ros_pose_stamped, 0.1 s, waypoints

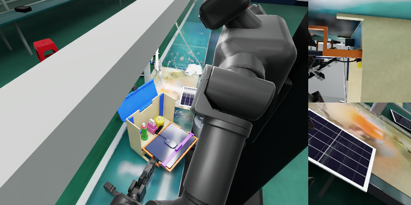R 51 -375 43, 84 -9 -53, -48 -58 -66, 65. L 203 208 57, -5 -100 -3, 3 -3 100, 13. Camera 47 545 788, 29 -67 -69, -92 -40 0
right_pose: {position: {x: 0.0506, y: -0.3753, z: 0.0429}, orientation: {x: -0.767, y: 0.418, z: -0.450, w: 0.185}}
right_gripper: {position: 0.0651}
left_pose: {position: {x: 0.2033, y: 0.2076, z: 0.0573}, orientation: {x: 0.719, y: -0.006, z: -0.030, w: 0.695}}
left_gripper: {position: 0.0132}

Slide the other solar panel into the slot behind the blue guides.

right_pose: {position: {x: 0.0395, y: -0.3819, z: 0.0373}, orientation: {x: -0.681, y: 0.494, z: -0.501, w: 0.203}}
right_gripper: {position: 0.0644}
left_pose: {position: {x: 0.2028, y: 0.2074, z: 0.0576}, orientation: {x: 0.719, y: -0.007, z: -0.030, w: 0.694}}
left_gripper: {position: 0.0142}
